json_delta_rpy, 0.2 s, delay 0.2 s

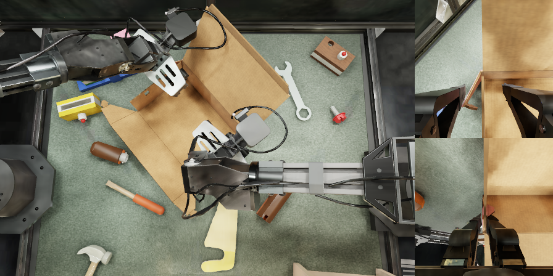R 100 -66 71, 39 -43 -82, 76 65 2, 5. L 279 83 71, 29 -35 -89, -77 -64 0, 46. Camera -1 2 712, 18 1 -98, 1 -100 0

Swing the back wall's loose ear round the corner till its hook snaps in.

{"right": {"grip": 0.01}, "left": {"position": {"x": -0.9, "y": 0.9, "z": 0.5}, "rotation": {"roll": 0.0, "pitch": 0.3, "yaw": 0.1}, "grip": 0.00}}
